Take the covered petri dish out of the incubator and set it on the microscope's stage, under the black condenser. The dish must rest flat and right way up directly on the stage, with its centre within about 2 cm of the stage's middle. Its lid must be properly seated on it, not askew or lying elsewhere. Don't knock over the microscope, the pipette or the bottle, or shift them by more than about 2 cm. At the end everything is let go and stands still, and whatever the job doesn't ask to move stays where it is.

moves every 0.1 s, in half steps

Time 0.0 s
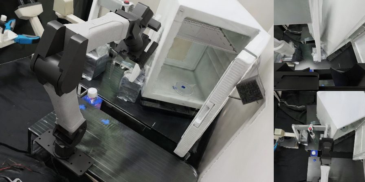C537 R533613442538568563585502448074

R515504490502500499460
R531508482504500499460
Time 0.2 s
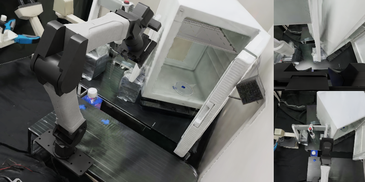C537 R534613442538567564585502447049

R562516466505498496470
R579528455504496494492
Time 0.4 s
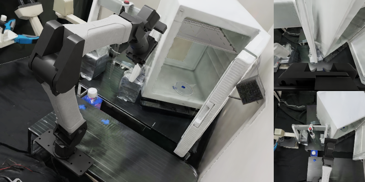C537 R540613439541565564583502445027

R602544454504490494508
R620552461508484493500
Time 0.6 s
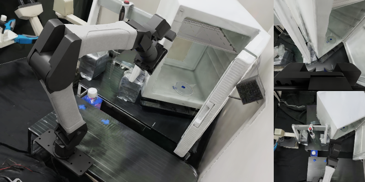C537 R550614433543563564582502443029

R635562485510478492500
R644572507510474492500
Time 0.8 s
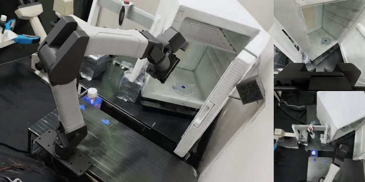C537 R562619430544561566582502443029

R640574541512468491500
R641560566515468488500
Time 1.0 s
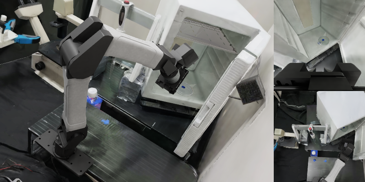C537 R573628431539562568585505448029

R633536597517470483500
R626524612517472483500
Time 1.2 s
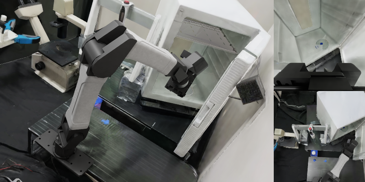C537 R585632438536558573588504453029

R599518614513478484500
R575522611511482489500
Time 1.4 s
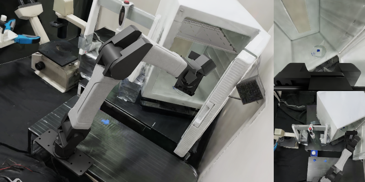C537 R594633446536554576590502457029

R538522595507486495500
R521522578504490499500
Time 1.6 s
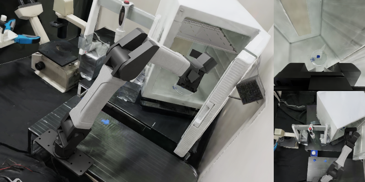C537 R598633454534551579592500460029

R508520544501494502500
R503520520
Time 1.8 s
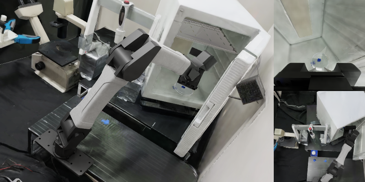C537 R598633457533550580593499462029

R500522506498500507500
R500526504498500507500
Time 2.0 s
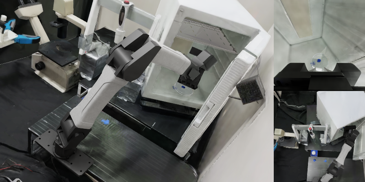C537 R599633458533550580593499462029

R500526504498500507500
R497526503498500507500
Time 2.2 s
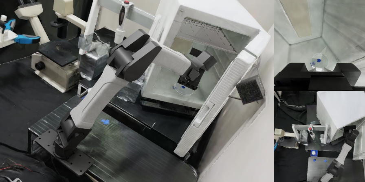C537 R599634458533551580593500462029

R497518503
R496506501
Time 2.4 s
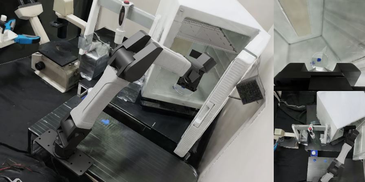C537 R599636458532552579592501462029

hold
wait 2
R505502519
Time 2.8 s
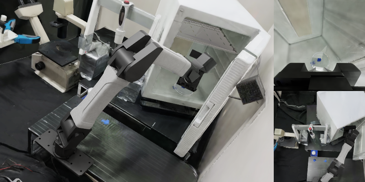C537 R599636458532552579592501462029

R512504536
R523512560500502500500
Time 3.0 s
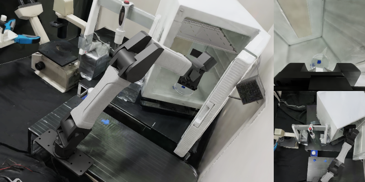C537 R600636462532550580593501463029

R525524570
R521542556496506501500
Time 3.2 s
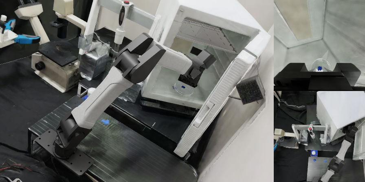C537 R602637468531550581593501464029

R518556536494508502500
R514554509494508502500
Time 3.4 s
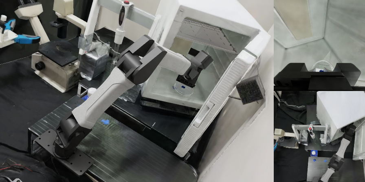C537 R602642472530552580593502464029

R517540500497508499500
R518522495499506496500
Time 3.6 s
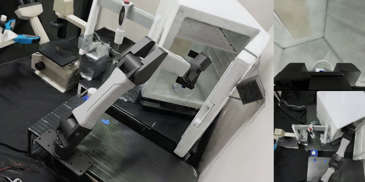C537 R602643472531551580593502463029

R512526493497506499500
R510530492496506501500
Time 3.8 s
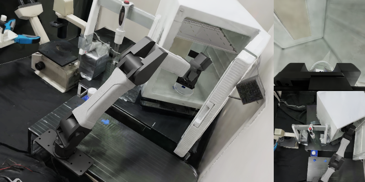C537 R603643472532550580593502463029

R507530491496506501500
R505526490496504501500
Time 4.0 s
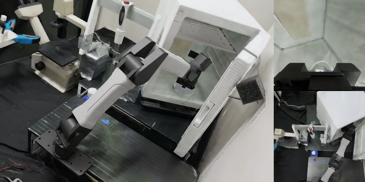C537 R603644473532550580593501462029

R505526490496504501500
R500526478494504502500
